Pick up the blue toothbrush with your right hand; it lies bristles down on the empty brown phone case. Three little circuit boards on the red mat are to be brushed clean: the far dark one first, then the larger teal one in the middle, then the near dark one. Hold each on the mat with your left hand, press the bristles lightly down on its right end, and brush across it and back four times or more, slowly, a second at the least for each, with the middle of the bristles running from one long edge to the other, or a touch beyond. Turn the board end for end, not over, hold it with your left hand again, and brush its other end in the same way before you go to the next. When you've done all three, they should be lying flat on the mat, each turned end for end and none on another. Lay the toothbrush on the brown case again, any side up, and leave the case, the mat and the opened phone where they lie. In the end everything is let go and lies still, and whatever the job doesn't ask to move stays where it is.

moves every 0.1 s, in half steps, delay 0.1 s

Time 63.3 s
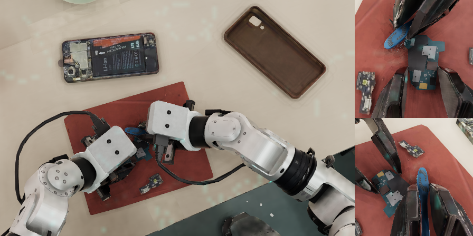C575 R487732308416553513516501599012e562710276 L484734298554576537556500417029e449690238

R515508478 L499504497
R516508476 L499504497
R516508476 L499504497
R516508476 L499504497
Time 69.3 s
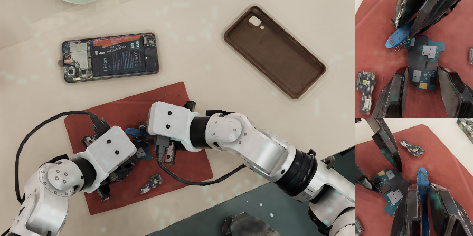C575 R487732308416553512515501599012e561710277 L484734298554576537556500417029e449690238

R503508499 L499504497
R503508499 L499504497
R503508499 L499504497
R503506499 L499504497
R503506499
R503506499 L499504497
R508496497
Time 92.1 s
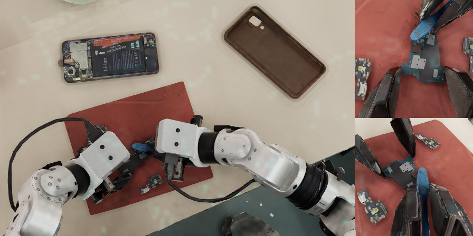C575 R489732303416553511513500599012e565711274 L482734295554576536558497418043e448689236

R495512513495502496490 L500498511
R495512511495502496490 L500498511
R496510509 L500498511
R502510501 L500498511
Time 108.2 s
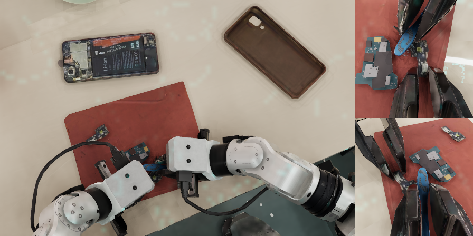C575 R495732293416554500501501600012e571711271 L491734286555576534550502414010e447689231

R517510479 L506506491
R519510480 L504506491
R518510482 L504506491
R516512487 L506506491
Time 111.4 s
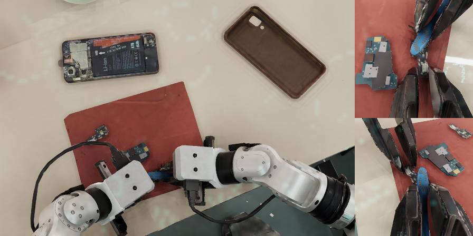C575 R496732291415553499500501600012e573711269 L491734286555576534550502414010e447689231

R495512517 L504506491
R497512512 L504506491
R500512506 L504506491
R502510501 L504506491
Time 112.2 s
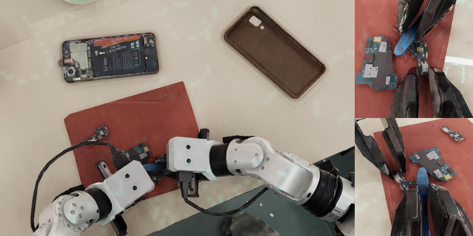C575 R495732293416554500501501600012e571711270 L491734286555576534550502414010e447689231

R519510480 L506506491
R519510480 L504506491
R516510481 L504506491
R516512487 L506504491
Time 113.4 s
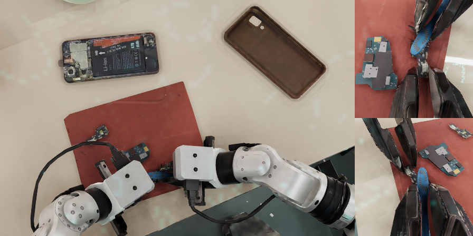C575 R496732291415553499500501600012e573711269 L491734286555576534550502414010e447689231

R495512517 L504506491
R497512512 L505506489
R499512508 L504506491
R502510501 L504506491
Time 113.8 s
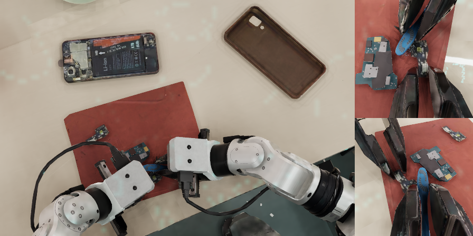C575 R494732294415553499500501600012e571711271 L491734286555576534550502414010e447689231

R505510498 L504506491
R511510489 L504506491
R513510484 L504506491
R517510479 L506506491
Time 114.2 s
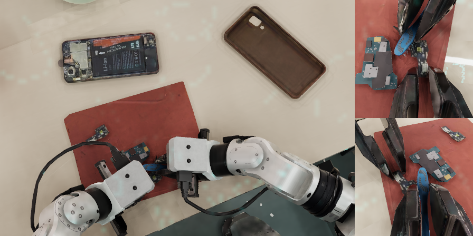C575 R495732293416554500501501600012e571711270 L491734286555576534550502414010e447689231

R519510480 L504506491
R519512480 L504506491
R516510481 L506506490
R516512487 L504504491
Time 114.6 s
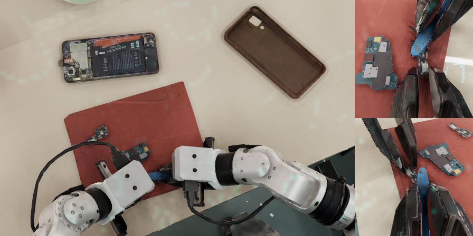C575 R497732289415553500501501600012e574711268 L491734286555576534550502414010e447689231

R516514492 L504504491
R513514499 L504506491
R510514502 L504506491
R505514509 L504506491
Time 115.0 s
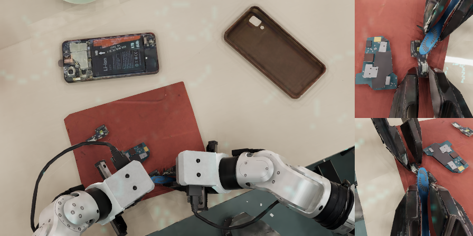C575 R497732289415553499500501600012e574711268 L491734286555576534550502414010e447689231

R500514515 L504506491
R496514520 L504506491
R497514518 L504506491
R498512516 L506504491
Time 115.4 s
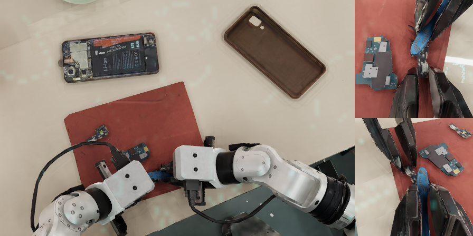C575 R496732291415553499499501600012e573711269 L491734286555576534550502414010e447689231

R497512514 L504506491
R497514514 L504506491
R499510508 L504504491
R500508504 L504506491
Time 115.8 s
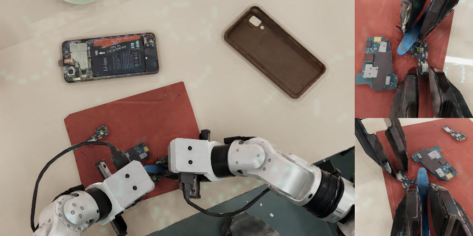C575 R494732293415553499500501600012e571711271 L491734286555576534550502414010e447689231

R504508502 L504506491
R504508502 L504506491
R504508502 L504506491
R504508502 L504506491
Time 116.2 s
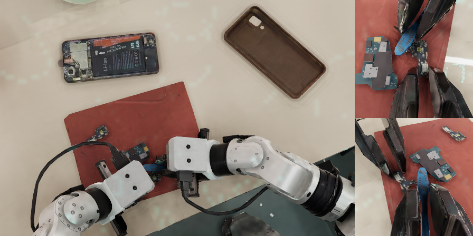C575 R494732294416554499500501600012e571710271 L491734286555576534550502414010e447689231

R504508502 L504504491
R504508502 L504506491
R504508502 L504506491
R504508500 L504506491
R504508500 L504506491
R504506500 L504506491
R509496499 L502506494
R515486500 L500506500
R539472505 L500506500
R555460509 L501506498
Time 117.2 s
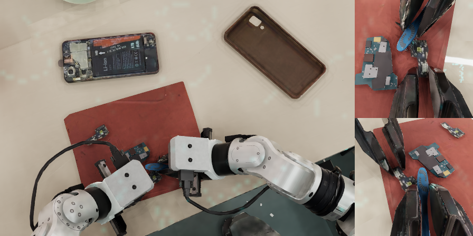C575 R498732294418558500502502600012e573709271 L491734286556576532549500413010e447689231

R555466514501498507490 L503494493
R548478515503498508490 L505482489
R531488513503498508490 L504476495498508499490
R519492512504498506490 L500474511501514498490
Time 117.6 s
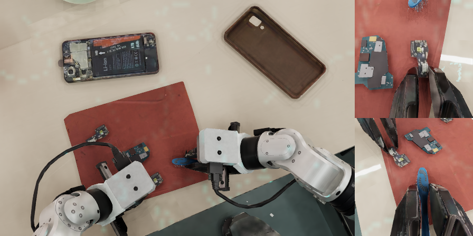C575 R508730296418557500502503600012e580707269 L492732284557577528547498412010e447688233

R506492507504498506490 L499478523503526499490
R502492505502498505490 L502490520502538501490
R498490504 L504496521504546502490
R498492504 L504500521504552502490
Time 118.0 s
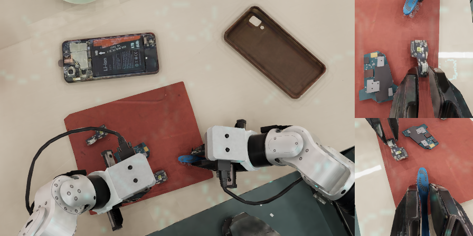C575 R509730297418557499502503600012e581706269 L493731287563576516528497404010e449688238

R498490504 L502502520504550502490
R497490503 L501502520504546502490
R499492502 L500502517504538502490
R500494500 L500502517506532502490
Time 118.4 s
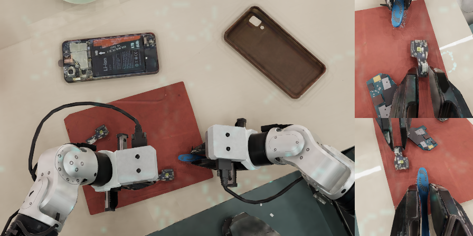C575 R509729297417556500501502600012e581706269 L495732289565576497499497400010e452689246

R498496499 L497504514506522502490
L497504514504516500490
L495504511504508500490
L497502512504502500490
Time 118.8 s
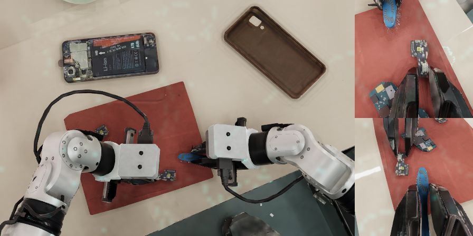C575 R508729297417555500501502600012e581706269 L495734290565575489487497401010e455691250

L496502509
L496500509
L496498509504498502514
L496494509504498502514
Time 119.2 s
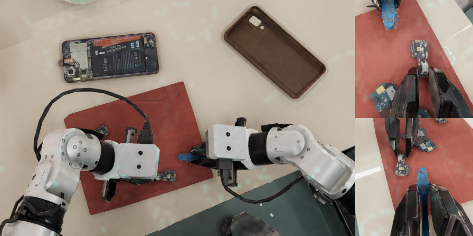C575 R508729297416555500501502600012e581706269 L495734289565575488486497401012e455690250

L498478510506496502510
L498464516506494500500
L501462509504482500500
L503466508505466498500
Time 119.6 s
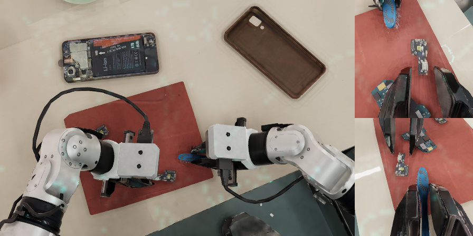C575 R508729297417555500501502600012e581706269 L494731289563577492492497400022e453689247

L509474506505438498500e466480451
L514482503505418498500
L515484500503408497534
L514486502503408499534
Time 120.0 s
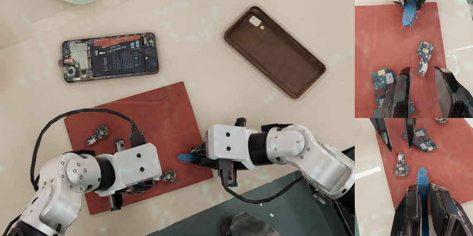C575 R508729297417555500501502600012e581706269 L496731289561577520534497406036e450689241

L508484507504408502519
L504484506504406502500
L500484506503406503500
L493484506502408505500
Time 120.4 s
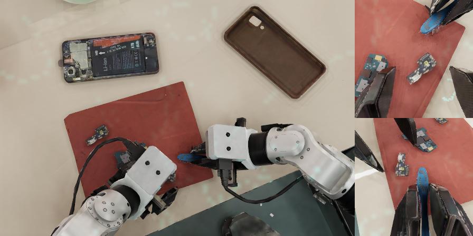C575 R508729297417555500501502600012e581706269 L499730290539577551581497442055e455699237

L488492504500420504500
L485504500498428504500
L493510501499446502500
L502514501498460499500e516510498
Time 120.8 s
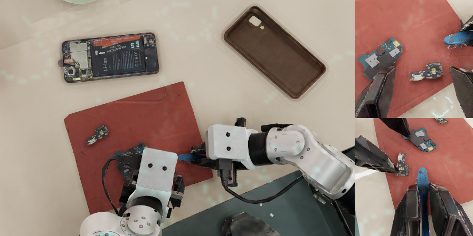C575 R508729297417555500501502600012e581706269 L498730292512577563598499482055e466710237

L500508500500480500500e502500501
L498504499499490502500
hold
hold
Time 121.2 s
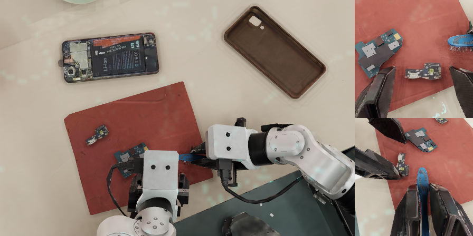C575 R508729297417555500501502600012e581706269 L498732292506577563600500492055e467711237

hold
L502496501
hold
hold
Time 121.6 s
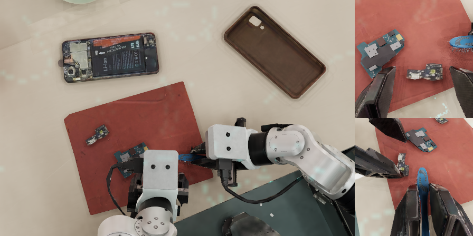C575 R508729297417555500501502600012e581706269 L498731292505577563600500492055e467711238

hold
hold
hold
L500508496
L499516491
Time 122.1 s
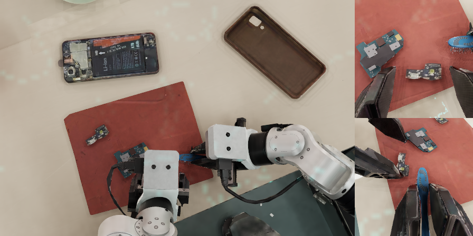C575 R508729297417555500501502600012e581706269 L498732291506577563600499492055e467711237

L499520493
L496520498
L497512501
L497508501
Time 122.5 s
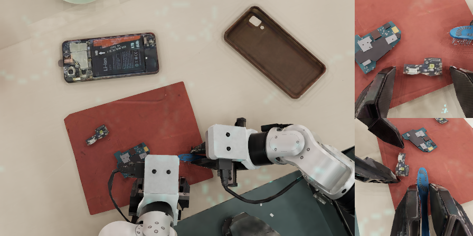C575 R508729297417555500501502600012e581706269 L498734291506577563600499491055e468712235

L496504498
L498504499
L498504499
L498504499
L498504499
L498504499
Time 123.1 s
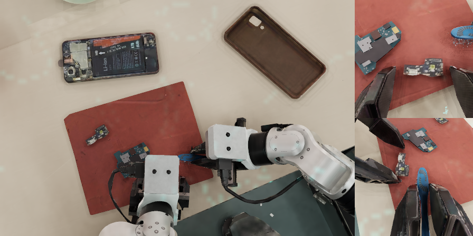C575 R508729297417555500501502600012e581706269 L498734291506577564600499491055e468712235

L498504499500498500490
L498504499500498500490
L499504497500498500487
L499504497498500499491
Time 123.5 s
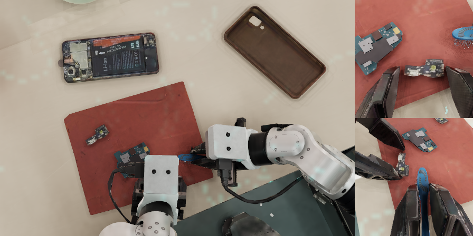C575 R508729297417555500501502600012e581706269 L498734291505576564600500492043e468712235

L499504497498500499485
L502504496498500499487
L501504498498500499489
L501504498498500499489
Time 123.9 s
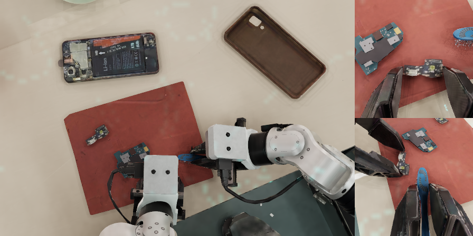C575 R508729297417555500501502600012e581706269 L498734291505576564600500493040e468712235

L501504498498500499489
L501492498
L499480497
L503476499500510500490
L503472503503520499490
L500480506503536499490e456466512
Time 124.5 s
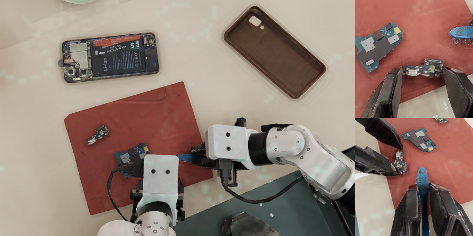C575 R508729297417555500501502600012e581706269 L498732290507577563599500488040e465710236

L500486504501548498490e452460506
L500490506503558499490
L496492509504562500490
L487492512506562502490
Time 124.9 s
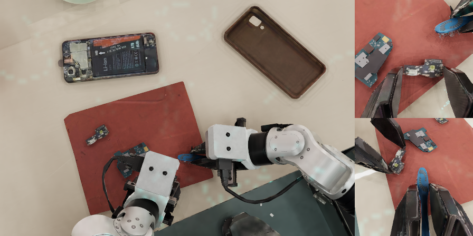C575 R508729297417555500501502600012e581706269 L499732289531578555589497454040e458703237

L487490512506564502490
L495490513506566500490
L497492512507568499490
L497494512507568499490
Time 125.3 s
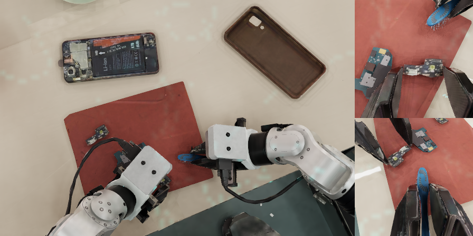C575 R508729297417555500501502600012e581706269 L497731290550578539564497424040e451693238

L495494511506568500490
L493494512506568500490
L489496511506568502490
L491498511506564500490
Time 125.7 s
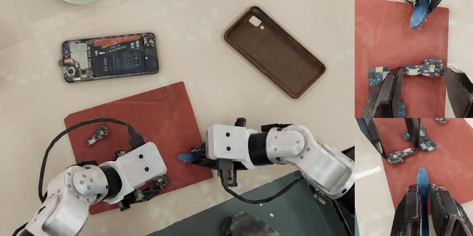C575 R508729297417555500501502600012e581706269 L496732290564576512523496403040e450688243

L489498511506560500490
L489498511508548501490
L488496513508540501490
L490496513508528501490
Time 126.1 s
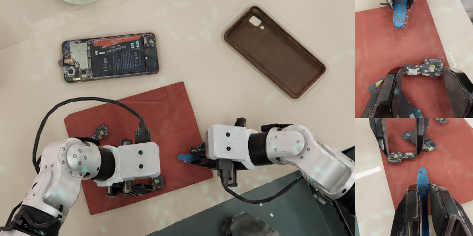C575 R508729297417555500501502600012e581706269 L495733290565576494496496400040e453689248

L494496515508520501490
L495498513506510500490
L497502514506504500490
L497502512
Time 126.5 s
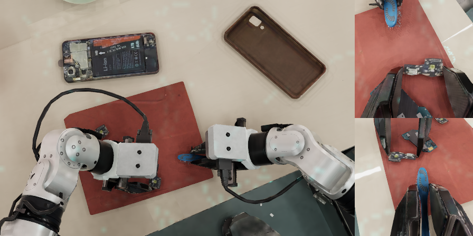C575 R508729297417555500501502600012e581706269 L494734290565575489486497401040e455689250

L497500512
L499496513504496502514
L499494513504496502514
L499478513504496502510
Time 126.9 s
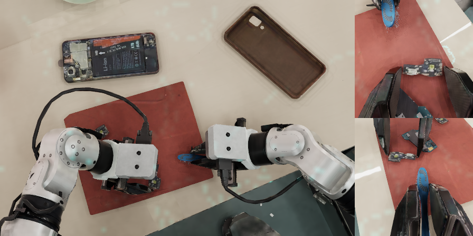C575 R508729297417555500501502600012e581706269 L494734289564575487484496401050e455689250

L500462517506494502500
L498462516506480500500
L499464513507466499500
L504472512508440497500
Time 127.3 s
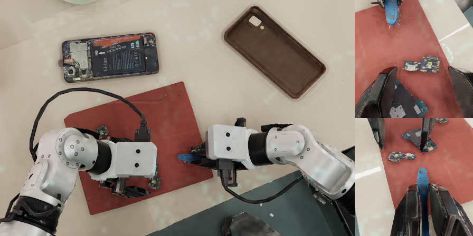C575 R508729297417555500501502600012e581706269 L493732290563577497500496400052e452687246

L504478510508422497500
L505478509507412499482
L505476509507410499482
L501478507506408500490
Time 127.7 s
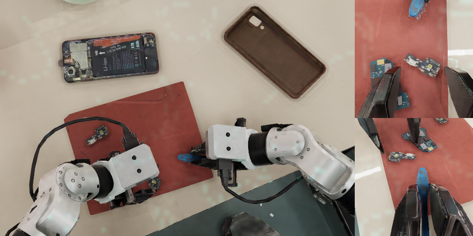C575 R508729297417555500501502600012e581706269 L494731289556577531552496415035e449690238

L498480506506408502500
L498478506505410504500
L497478503505410504500
L493484501505420504500
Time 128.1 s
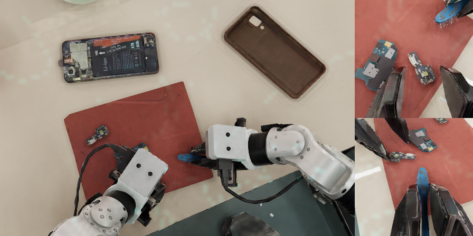C575 R508729297417555500501502600012e581706269 L496731289529578556589498455035e454699235

L491492501503430503500
L494500504504446502500
L499506502503460499500
L497502501502478501500
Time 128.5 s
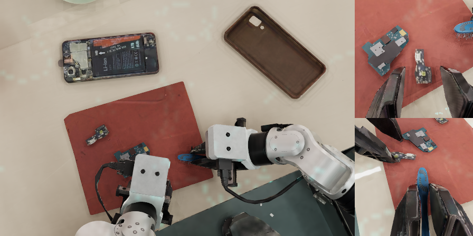C575 R508729297417555500501502600012e581706269 L495732289511578562599499483035e460706235

L498496506504492502500
L498492506
L500492506
L498492506
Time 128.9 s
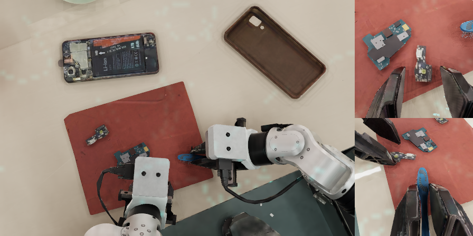C575 R508729297417555500501502600012e581706269 L495732289509578562599499487035e461708234

L500492506
L498492506
L498494506
L499496502
hold
